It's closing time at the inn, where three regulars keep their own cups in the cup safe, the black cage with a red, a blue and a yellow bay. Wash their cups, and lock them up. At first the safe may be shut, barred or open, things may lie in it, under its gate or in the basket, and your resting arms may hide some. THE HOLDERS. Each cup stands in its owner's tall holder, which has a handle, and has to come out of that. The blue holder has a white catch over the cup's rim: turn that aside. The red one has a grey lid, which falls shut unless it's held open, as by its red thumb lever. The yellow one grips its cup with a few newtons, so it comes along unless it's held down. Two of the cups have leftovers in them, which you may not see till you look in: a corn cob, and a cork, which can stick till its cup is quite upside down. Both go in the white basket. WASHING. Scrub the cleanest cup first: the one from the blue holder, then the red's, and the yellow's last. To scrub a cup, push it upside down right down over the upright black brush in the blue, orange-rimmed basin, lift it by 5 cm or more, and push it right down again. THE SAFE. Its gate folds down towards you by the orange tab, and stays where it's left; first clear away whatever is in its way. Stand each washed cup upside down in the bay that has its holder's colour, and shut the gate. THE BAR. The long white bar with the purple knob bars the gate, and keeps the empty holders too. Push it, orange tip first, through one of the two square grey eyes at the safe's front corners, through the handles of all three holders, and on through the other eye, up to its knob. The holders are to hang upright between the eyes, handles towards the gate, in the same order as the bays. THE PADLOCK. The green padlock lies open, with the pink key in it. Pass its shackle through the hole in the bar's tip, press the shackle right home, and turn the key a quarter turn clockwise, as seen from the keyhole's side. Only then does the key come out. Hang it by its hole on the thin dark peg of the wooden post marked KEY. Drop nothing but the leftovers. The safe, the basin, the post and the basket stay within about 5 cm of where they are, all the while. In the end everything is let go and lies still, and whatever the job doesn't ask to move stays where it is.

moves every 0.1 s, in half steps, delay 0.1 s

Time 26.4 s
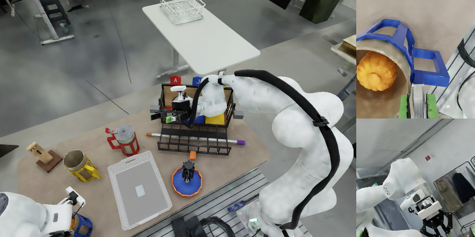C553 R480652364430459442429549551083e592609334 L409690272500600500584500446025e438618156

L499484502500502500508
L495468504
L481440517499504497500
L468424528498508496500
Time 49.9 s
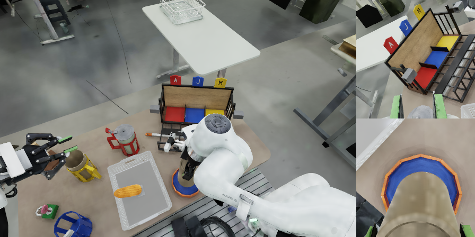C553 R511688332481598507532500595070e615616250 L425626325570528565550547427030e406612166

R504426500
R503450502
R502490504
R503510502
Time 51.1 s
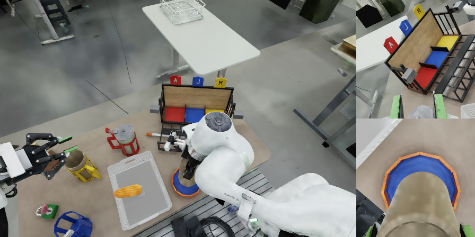C553 R511689331481598506532500595070e616616251 L425626325570528565550547427030e406612166

R499508502
R499508502
R499510502
R497512501
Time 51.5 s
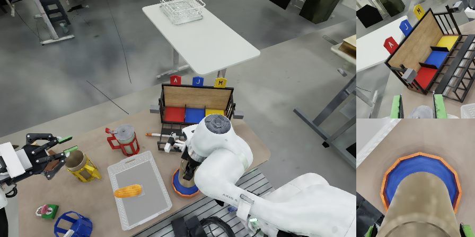C553 R512691332481598506533500595070e616616251 L425626325570528565550547427030e406612166

R497508501
R500506500
R500506500
R500506500
R500506500
R500506500
R500506500
R500506500
R500506500
R500488500
R500472500
R502428501
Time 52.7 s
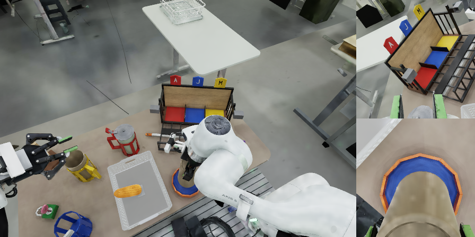C553 R511691332481598507532500595070e616616251 L425626325570528565550547427030e406612166

R503398502
R504382500
R504384500
R505382503
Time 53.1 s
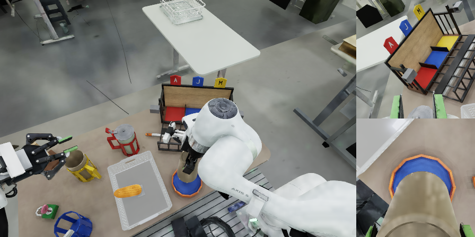C553 R511668331480598507532500595070e616615252 L425626325570528565550547427030e406612166

R503382502
R504404516500506500490
R507422527500512500490
R511458548499518497490
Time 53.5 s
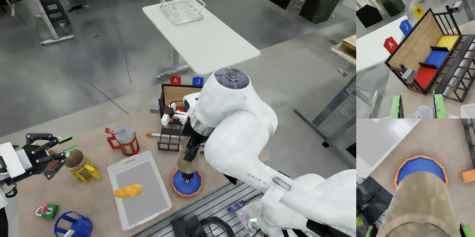C553 R511649333480598507535500594070e614613255 L425626325570528565550547427030e406612166

R511476560499522497490
R510492571501526498490
R510492571502526501490
R510492566500526500490
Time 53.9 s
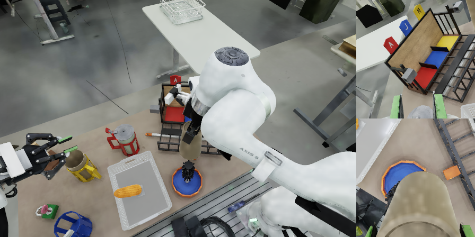C553 R513645347482598510552501585070e608609260 L425626325570528565550547427030e406612166

R511492569501526498490
R510498571501526498490
R510506566503526499490
R510518562501524498490
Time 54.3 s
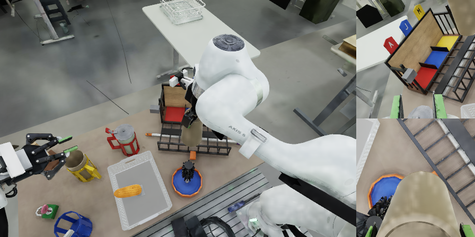C553 R516646362484598513568501574070e603607266 L425626325570528565550547427030e406612166

R511526560501522498490
R509532561500522500490
R510532562502524501490
R509532561503524499490
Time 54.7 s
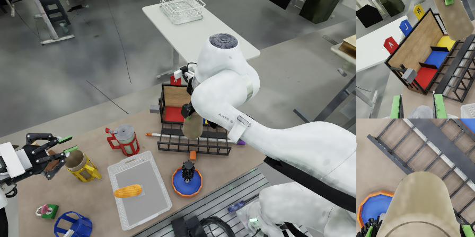C553 R517652372487598515578501563070e600605270 L425626325570528565550547427030e406612166

R510532559503522499490
R509534561501522498490
R510532562501522498490
R510532562501522498490
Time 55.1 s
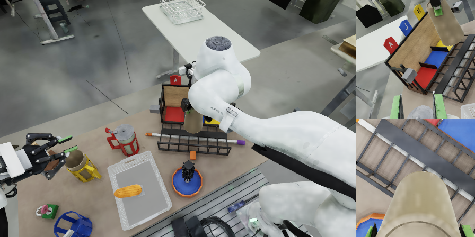C553 R519661386490598517588501547070e596603277 L425626325570528565550547427030e406612166

R510530562503522499490
R510530562503524499490
R509532561501524498490
R509530561500522500490
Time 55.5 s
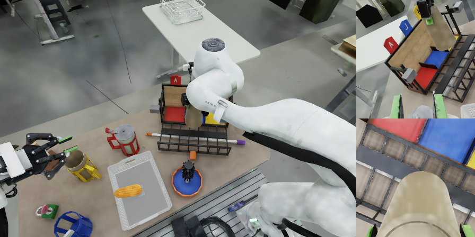C553 R521668397493598519594500533070e594602285 L425626325570528565550547427030e406612166

R509530563500522500490
R510530562501522498490
R509532561501522498490
R508530562503522499490
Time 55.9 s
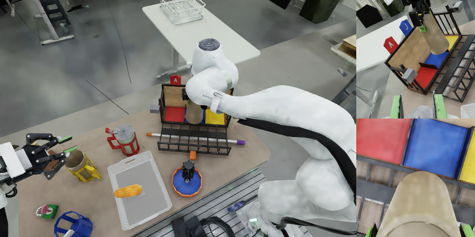C553 R523676409496598519598501518070e593601297 L425626325570528565550547427030e406612166

R511530564503524499490
R511530564501524498490
R510530562501522498490
R508534553501518498490
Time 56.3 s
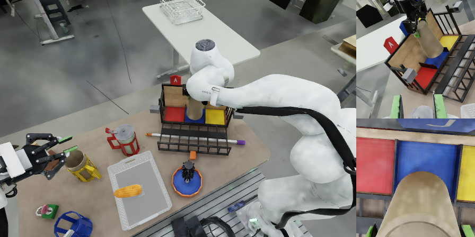C553 R525684423500598520600501499070e594602312 L425626325570528565550547427030e406612166

R507534539501514498490
R505524524503508499490
R504518514
R505520507501502498490
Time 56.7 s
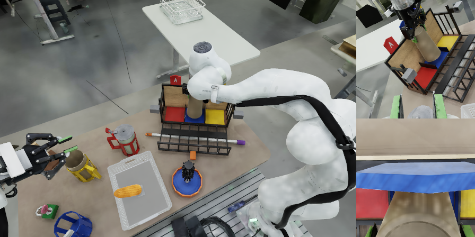C553 R525690428501598520600501493070e595604321 L425626325570528565550547427030e406612166

R506524506
R504518509
R505510507502502501490
R504506505
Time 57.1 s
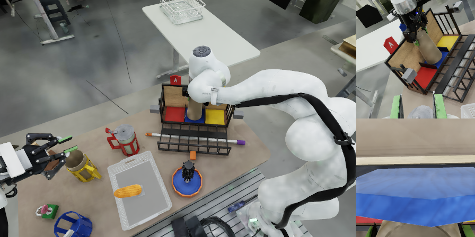C553 R525695428501598520600500492070e595604323 L425626325570528565550547427030e406612166

R504508505
R504510505
R504512505
R506508506
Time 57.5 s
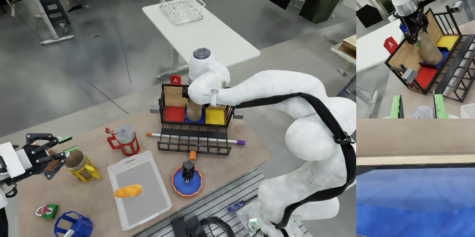C553 R525698428501598520600501492070e596604323 L425626325570528565550547427030e406612166

R504502505
R504500505
R504500505
R504500505
R504500505
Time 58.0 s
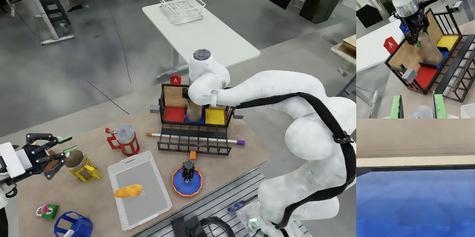C553 R525698428501598520600501492070e596604323 L425626325570528565550547427030e406612166

R503500502
hold
hold
R502500501501502498514 L500484504499500497500
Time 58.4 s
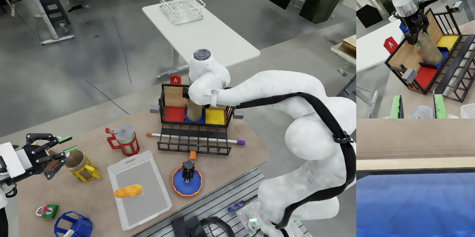C553 R525698429501598520600501492070e596604324 L425626325570528565550547427030e406612166

R502498501501502498514 L500466507498498496500
R500498500500500500514 L499444513494498494500
R498498499499500502508 L500436516491496492500
L499434518491496492500
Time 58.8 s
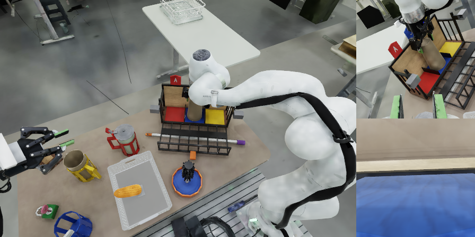C553 R526698429502598520600500491084e595604323 L424616327570526566553541426030e406610168

R499488497 L502436517492496493500
R500478496 L502436517492496493500
R500472493 L502432517491496492500
R501482494 L500454512493498496500
